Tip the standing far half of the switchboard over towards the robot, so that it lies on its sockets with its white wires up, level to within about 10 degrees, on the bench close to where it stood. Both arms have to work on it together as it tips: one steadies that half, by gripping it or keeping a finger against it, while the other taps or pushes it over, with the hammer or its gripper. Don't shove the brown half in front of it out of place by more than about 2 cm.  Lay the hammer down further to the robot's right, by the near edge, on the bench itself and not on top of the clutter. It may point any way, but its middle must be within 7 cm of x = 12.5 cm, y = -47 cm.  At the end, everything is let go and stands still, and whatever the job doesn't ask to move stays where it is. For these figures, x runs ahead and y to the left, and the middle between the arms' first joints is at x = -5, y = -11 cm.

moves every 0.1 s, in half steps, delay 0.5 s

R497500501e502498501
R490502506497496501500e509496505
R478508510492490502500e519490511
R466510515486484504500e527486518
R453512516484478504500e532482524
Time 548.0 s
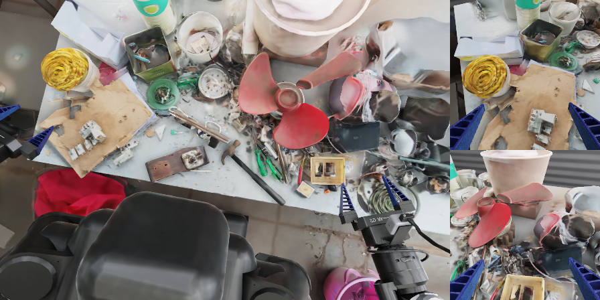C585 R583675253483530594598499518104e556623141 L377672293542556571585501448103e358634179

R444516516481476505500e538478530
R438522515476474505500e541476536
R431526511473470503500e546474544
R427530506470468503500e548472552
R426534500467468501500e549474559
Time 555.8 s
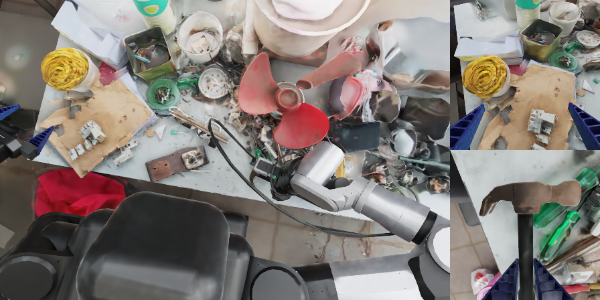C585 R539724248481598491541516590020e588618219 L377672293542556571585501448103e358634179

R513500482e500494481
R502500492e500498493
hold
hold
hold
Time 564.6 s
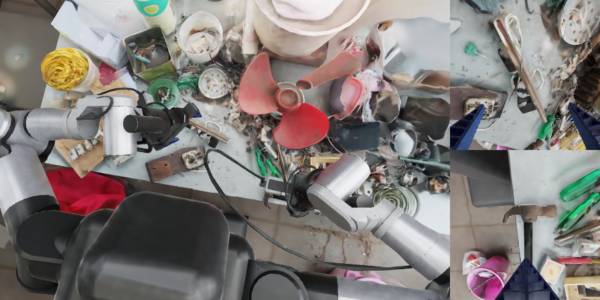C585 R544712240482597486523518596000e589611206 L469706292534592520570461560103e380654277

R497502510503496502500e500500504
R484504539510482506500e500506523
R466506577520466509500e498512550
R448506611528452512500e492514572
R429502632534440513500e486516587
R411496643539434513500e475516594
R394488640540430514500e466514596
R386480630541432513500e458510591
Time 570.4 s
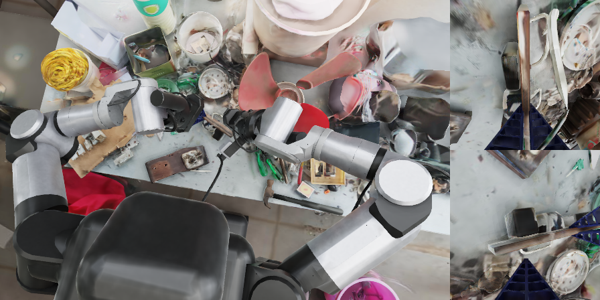C585 R498719297459590514428459555000e572623249 L480720303536592515555466577008e390663278

R496502495 L503500502
R496502495 L503500502
R494502494 L503502502
R495502492 L503502502
R496502495
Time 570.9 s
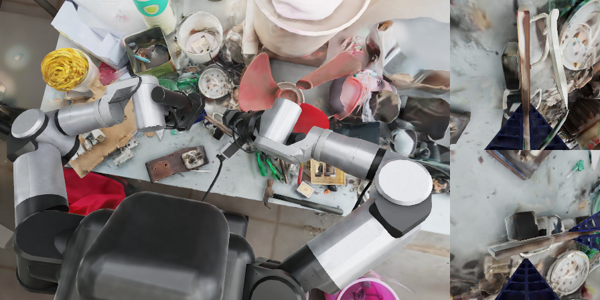C585 R497720296459590514428459555000e572624249 L480720304536592514556467576008e391663278

hold
hold
hold
R495502492 L498502499505502496493
R491502488 L496502495511502493493
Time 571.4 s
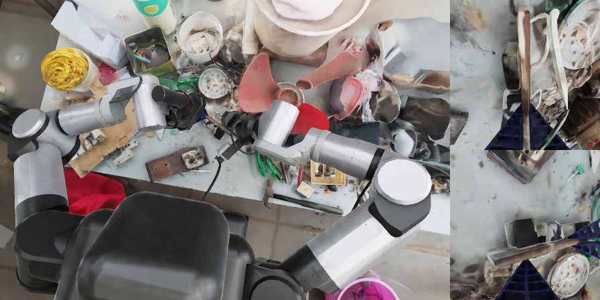C585 R496720295459590514428459555000e572624249 L481720305537592514556466576008e391663278

R489502484 L492502490517500487493
R488504481 L491502488521500484493
R487504478 L490502485523500481493
R485506477 L489504484526500480493
R486506476 L490504482524500479493
R486508476 L490504482521500480493
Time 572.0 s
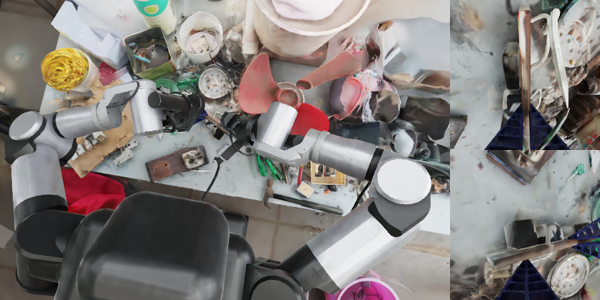C585 R496720295459590515428458555000e572624249 L481720304540589519555459573008e387664276

R486506476 L488504481519500479493
R486506476 L488504481520500477493
R486506476 L489504484521500475493
R486506476 L489506484519500476493
R488506477 L488506486518500478493
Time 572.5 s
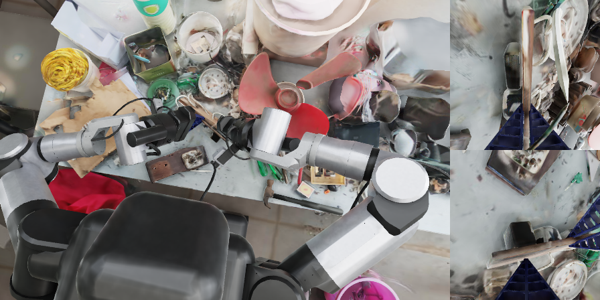C585 R493720292459590516428458555000e572624250 L479721302555574539546435560008e374670262

R491504481 L489506487518500478493
R491504481 L492504490508498486517
R491504483 L492500493500498496517
R490506485 L494494494500500500528
R491504488 L495490492500500500518
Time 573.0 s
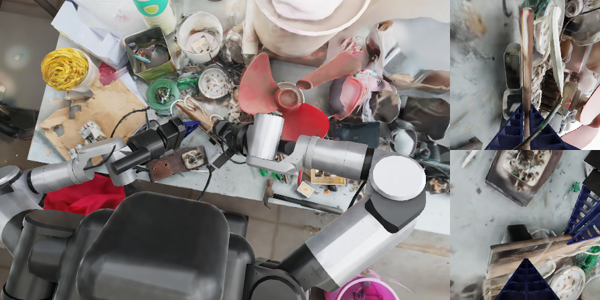C585 R490720289459590516428457555000e571625250 L476721299568552551531416545008e364675243

R489500487 L495490492500500500524
R490498489 L496492495501500498516
R492486498 L498494496501500498525
R498474503 L498494496500500500518
R500474507 L498494499500500500509
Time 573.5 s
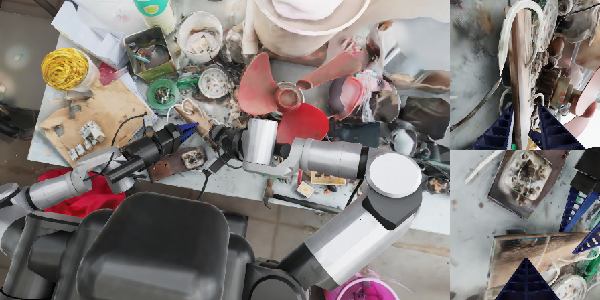C585 R487721286459590514428458555000e570626251 L474722297572544554524412540035e363677233

R504476505 L491490492
R505474499 L484486484
R507472500 L485486482
R509466496 L482470494490506506500
R513458494 L475452504480512514500
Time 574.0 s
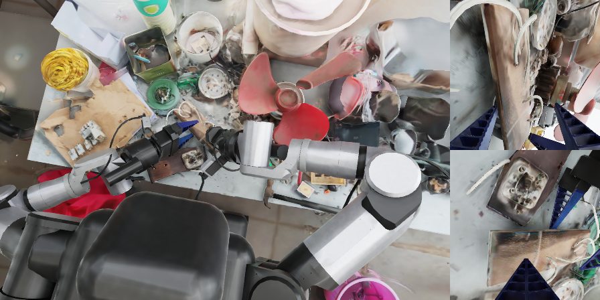C585 R485718284459590514428459556000e569624252 L473721296572544554524411540070e361676231

R513454494 L475438511483516518500
R512452495 L477440507483516518500
R507470500 L487464506493510512500
R502488504 L500484504
L501500494
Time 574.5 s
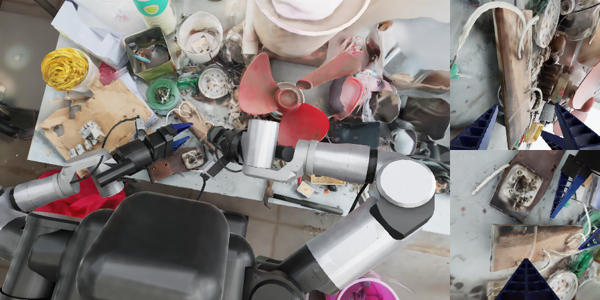C585 R487712283459590513428459556000e571620249 L468717293571550550528415545071e357668234

hold
hold
R502498501501498498540
R502498501501498498540
R500500500500500500540
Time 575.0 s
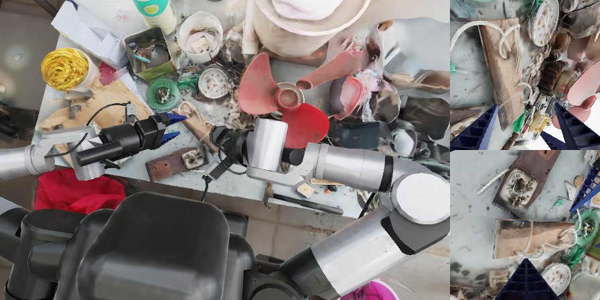C585 R489705282459590514428459555000e573615246 L464708295569561539540423550071e353647250

R499500502500500500540
R499500502500500500540
R499500502500500500540
R499498502500500500529
R500498500500500500515
R502500501500500500505
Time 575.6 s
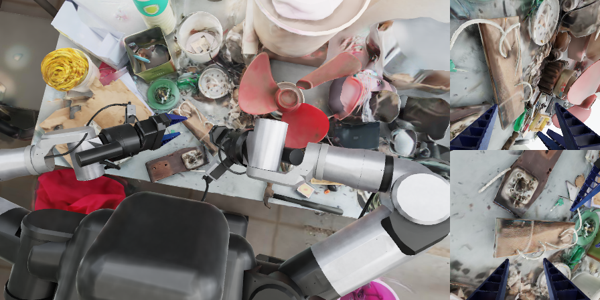C585 R489705282459590514427459555051e573615246 L465708294569561539540423550071e353647250

hold
hold
hold
hold
hold
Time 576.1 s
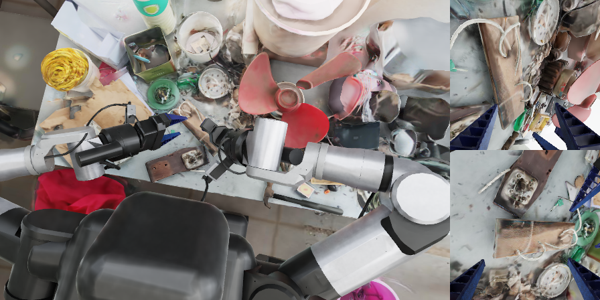C585 R489705281459590513427459555103e573615246 L465708294569561539540423550071e353647250

hold
hold
hold
hold
hold
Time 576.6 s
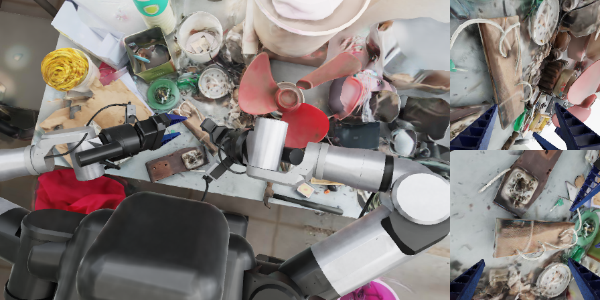C585 R489705282459590514427459555103e573615246 L465708294569561539540423550071e353647250

hold
hold
hold
hold
hold
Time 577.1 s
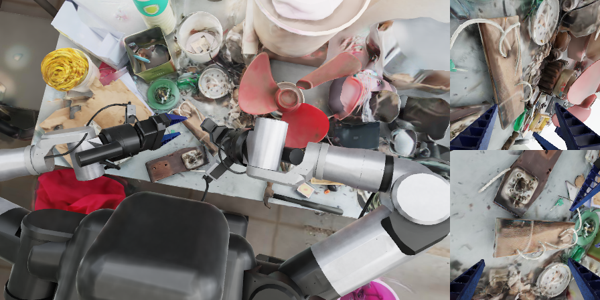C585 R489705282459590514427459555103e573615246 L465708294569561539540423550071e353647250

hold
hold
hold
hold
hold
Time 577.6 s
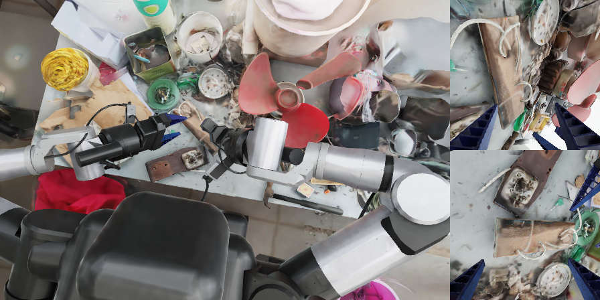C585 R489705282459590514427459555103e573615246 L465708294569561539540423550071e353647250

done
